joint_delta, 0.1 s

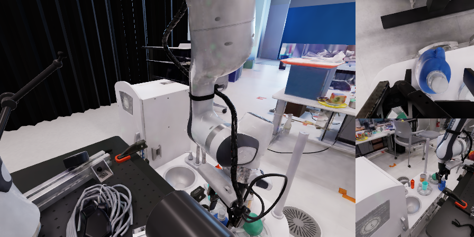R joints -12 60 -1 -110 0 155 -3, 465 -107 97, -25 5 -97, 16 99 1, 72. Camera 135 -319 619, 55 72 -43, 79 -61 0

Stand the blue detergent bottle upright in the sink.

R503542498531501512505501
